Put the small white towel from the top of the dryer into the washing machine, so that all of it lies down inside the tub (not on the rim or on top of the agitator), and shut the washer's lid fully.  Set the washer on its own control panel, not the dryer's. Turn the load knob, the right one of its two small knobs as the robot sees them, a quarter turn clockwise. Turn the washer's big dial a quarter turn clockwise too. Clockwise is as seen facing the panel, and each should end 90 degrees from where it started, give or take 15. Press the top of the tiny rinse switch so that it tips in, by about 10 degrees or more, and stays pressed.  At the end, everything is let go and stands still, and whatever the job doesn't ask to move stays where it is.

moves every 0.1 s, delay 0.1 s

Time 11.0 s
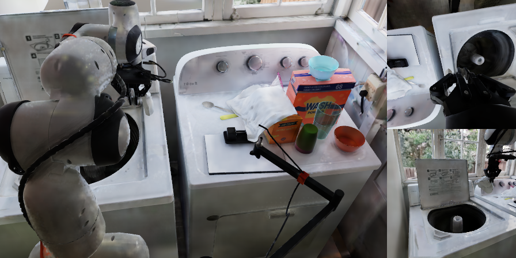C546 R449689461497600499400497501013e446602343

R469501479501498497490
R468501479501498497490
R467501479502497496490
R462502478502497496490
R470501480502498496490
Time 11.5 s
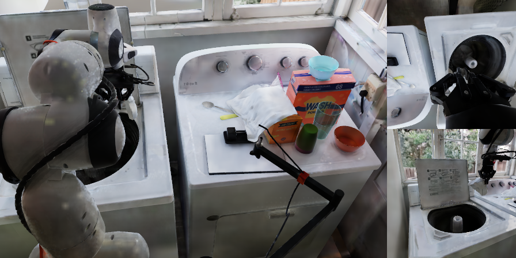C546 R436690457497600498400497494013e445601340

R469502480501498497490
R468503480501498497490
R463504479502497497490
R470503481502499497490
R469506480502499497490
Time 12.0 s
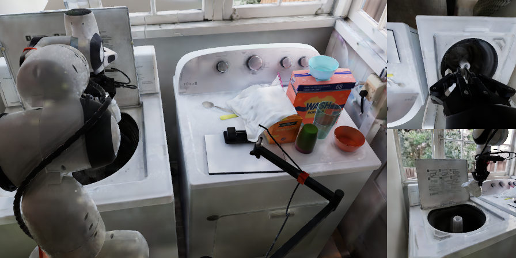C546 R422692453497600498401497487013e443601338

R468509480502500497490
R466511480502500497490
R472510482502500497490
R477510484501501497490
R482511486501502498490
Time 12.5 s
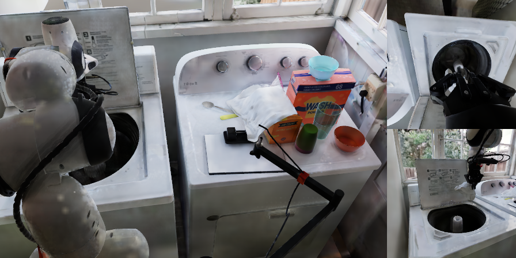C546 R408695449498600498401498483013e441601337

R486511488502503498490
R487511490502503498490
R488510490501503498490
R490508491501503498490
R491507492501503498490
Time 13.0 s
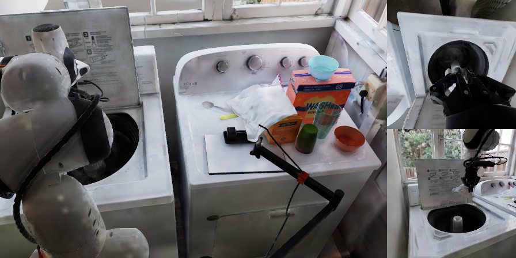C546 R402699446498600499402498482013e441601337

R492507493501503498490
R492507493501503498490
R492507493501503498490
R494506494501503498490
R496504495501503498490
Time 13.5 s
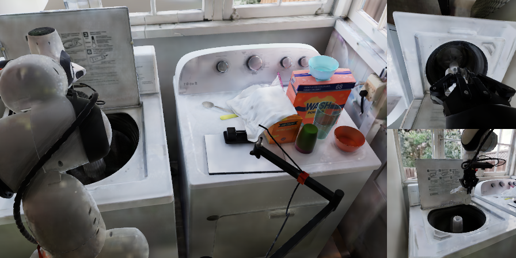C546 R399701445498600499402498483013e440601337

R499503495501503498490
R500502496501503498490
R500502496501503498490
R500501496501503498490
R500501496501502498490
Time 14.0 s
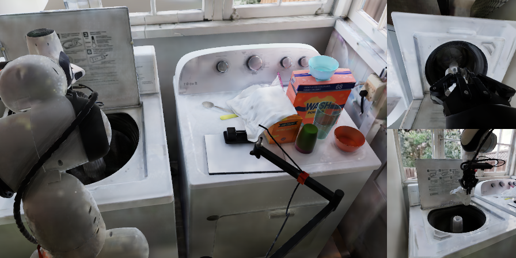C546 R398702445498600499401498484013e440601337

R501500497
R502499497
R502498498
R502498498
R502498498
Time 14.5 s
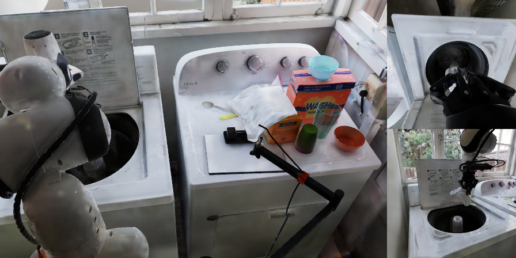C546 R398702444500600499401500485013e440601337

R501498499
hold
hold
hold
hold
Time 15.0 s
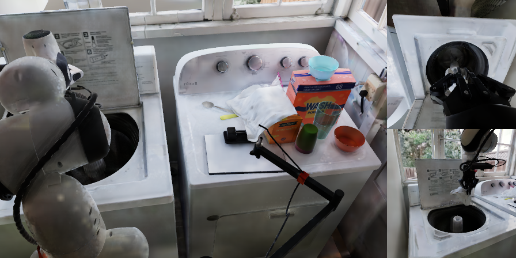C546 R398702444500600500401500485012e440601336

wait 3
R500510501500505500490
R500520501500510500490
R500533501500517500490
R500544501499521500490
R500550502499524499490
R500553503499526499490
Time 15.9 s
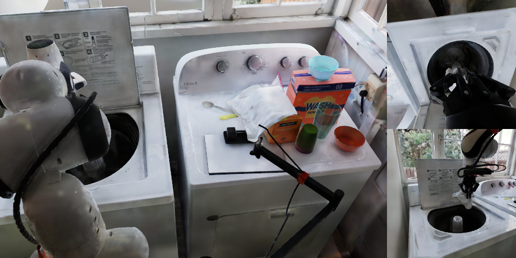C546 R399710443500600500400500501012e439601338

R499553504499524500490
R498553504499521500490
R499544504499516500490
R499544504499512500490
R499545504499509500490
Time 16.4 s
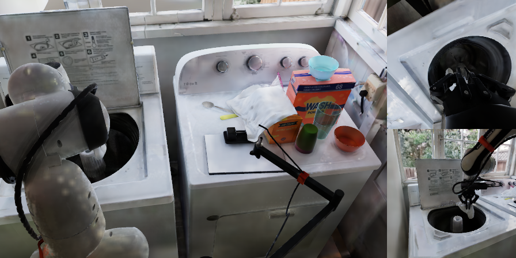C546 R399728443500600500404500527012e437603346

R500541504499506500490
R500545504498505500490
R501548504498504500490
R501543504498503500490
R502546505498503500490
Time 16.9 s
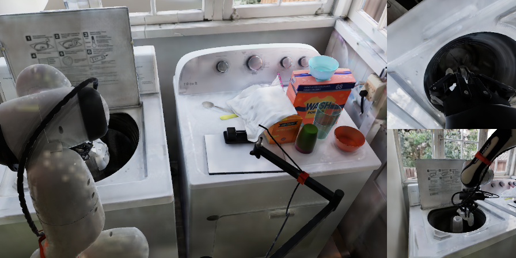C546 R398742443499600499406500533012e435607355

R502548506498502500490
R502543506
R502547508497501500490
R502549510496500500490
R502543511496499500490
